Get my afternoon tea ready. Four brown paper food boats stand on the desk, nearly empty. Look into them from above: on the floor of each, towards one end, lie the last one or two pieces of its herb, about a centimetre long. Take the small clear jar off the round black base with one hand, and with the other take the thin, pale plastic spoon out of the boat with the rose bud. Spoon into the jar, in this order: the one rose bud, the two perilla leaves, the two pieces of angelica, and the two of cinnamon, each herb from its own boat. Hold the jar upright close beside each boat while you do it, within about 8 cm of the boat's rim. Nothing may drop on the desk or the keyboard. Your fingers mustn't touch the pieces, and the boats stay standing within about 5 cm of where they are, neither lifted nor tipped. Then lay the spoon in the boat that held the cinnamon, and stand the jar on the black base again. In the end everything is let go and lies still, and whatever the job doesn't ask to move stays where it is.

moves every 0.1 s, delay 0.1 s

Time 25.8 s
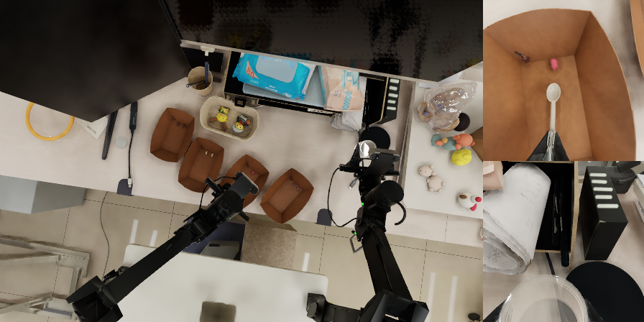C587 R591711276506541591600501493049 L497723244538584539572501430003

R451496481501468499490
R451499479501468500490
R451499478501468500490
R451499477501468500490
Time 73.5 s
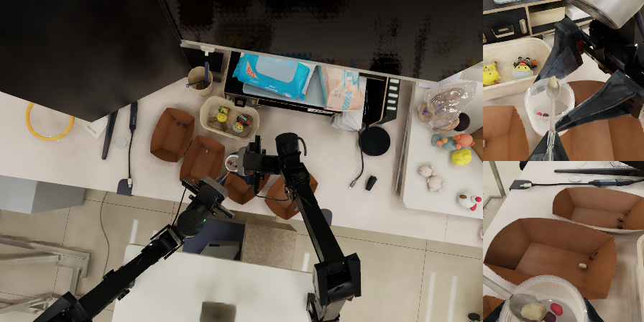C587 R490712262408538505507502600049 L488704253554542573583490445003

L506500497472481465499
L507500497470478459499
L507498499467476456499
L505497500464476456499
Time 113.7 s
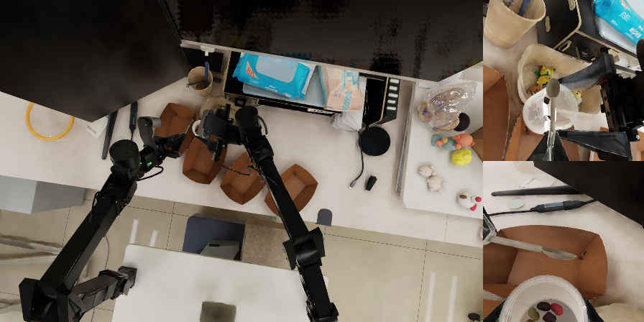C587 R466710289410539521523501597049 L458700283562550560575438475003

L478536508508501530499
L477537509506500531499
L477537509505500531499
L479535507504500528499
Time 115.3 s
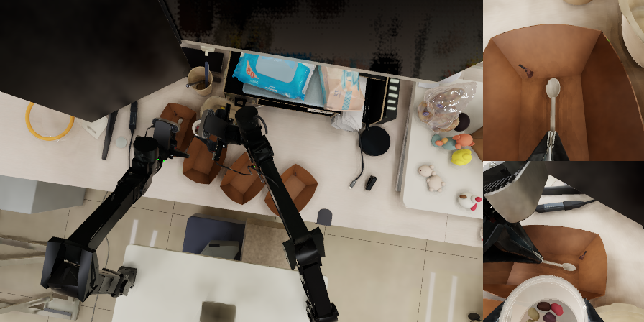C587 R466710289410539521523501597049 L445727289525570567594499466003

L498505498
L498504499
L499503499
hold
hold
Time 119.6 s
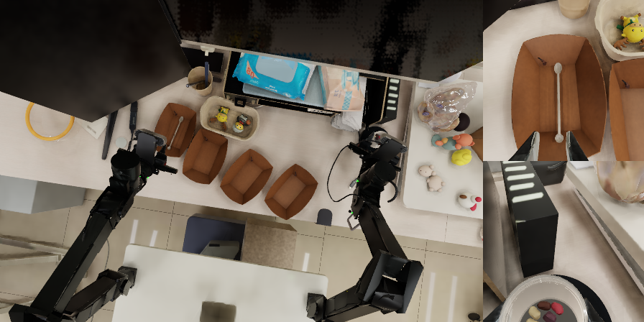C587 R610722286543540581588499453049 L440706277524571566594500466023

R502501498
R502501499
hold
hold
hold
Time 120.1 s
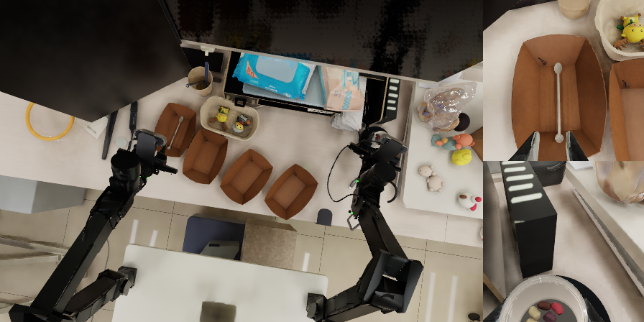C587 R610722286543539581588499453049 L440706277524571566594500466023

hold
R501500499500501500516
R500500499500501500516
R500500499500501500514
hold
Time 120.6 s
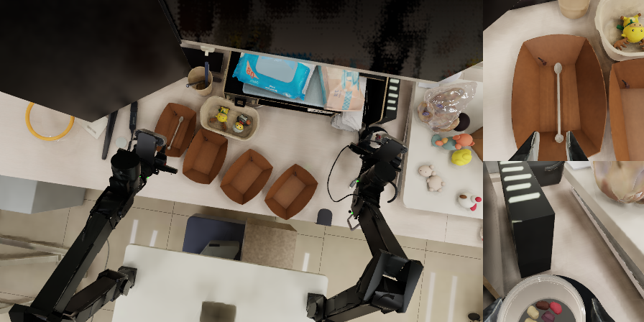C587 R610722285544540581588499453063 L440706277524571566594500466023

hold
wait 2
R498498497
R497496494
R493488487
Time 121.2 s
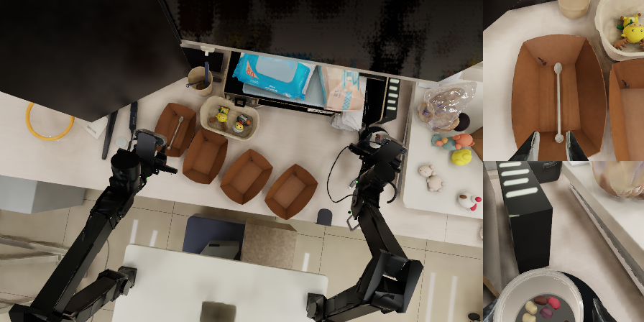C587 R610723284544541580588499452064 L440706277524571566594500466023

R489480483
R487474480
R486471479
R489470481
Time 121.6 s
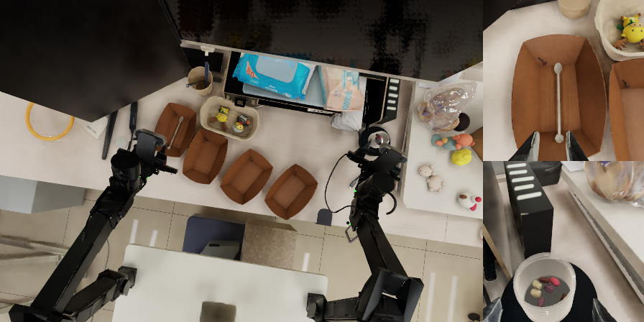C587 R607716277544540580588499452064 L440706277524571566594500466023

R490472484
R493481488
R495488492
R497496496
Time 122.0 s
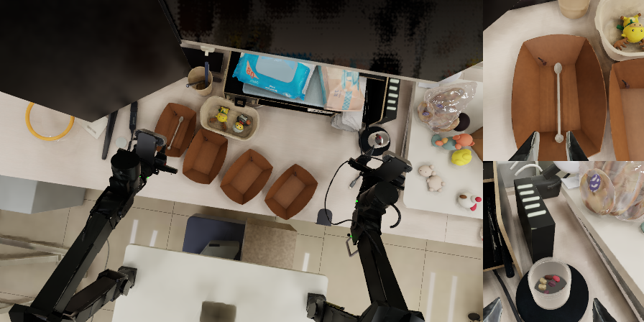C587 R604706272545539581588500452064 L440706277524571566594500466023

R498499498
R498500499
R498499500
R499498500
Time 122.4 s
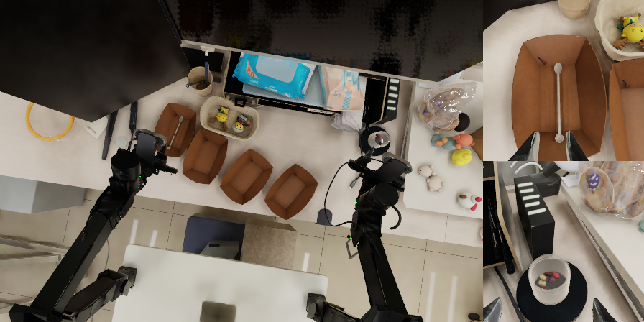C587 R603706271544540580588499452064 L440706277524571566594500466023

R499498500
hold
hold
hold
hold
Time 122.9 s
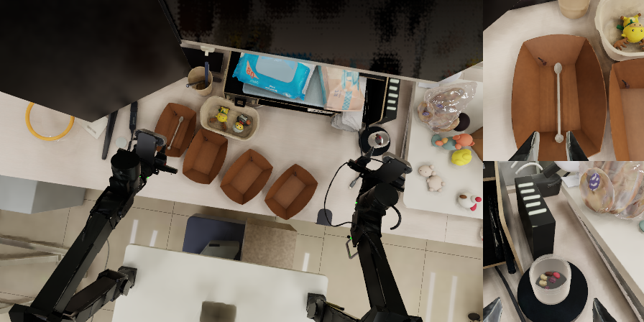C587 R603706271544540580588499452064 L440706277524571566594500466023

hold
hold
hold
hold
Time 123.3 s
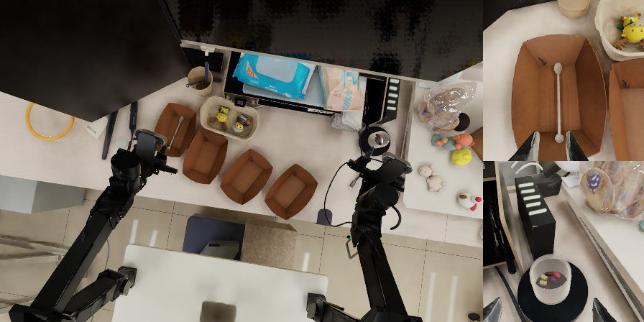C587 R603706271544540580588499452064 L440706277524571566594500466023

hold
hold
hold
hold
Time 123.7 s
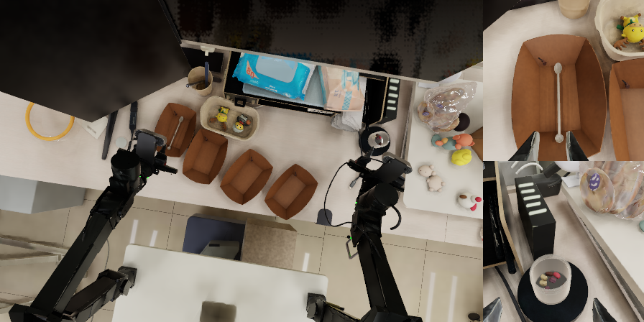C587 R603706271544540580588499452064 L440706277524571566594500466023

hold
hold
hold
hold
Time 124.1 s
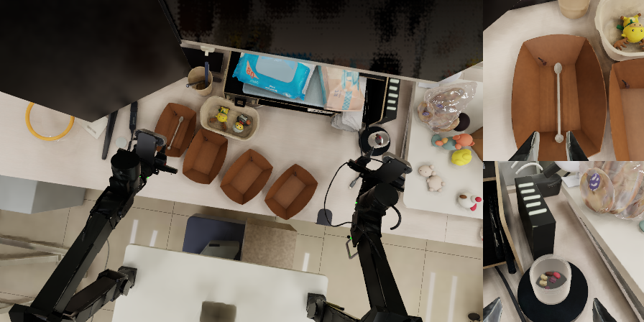C587 R603706271544540580588499452064 L440706277524571566594500466023

done
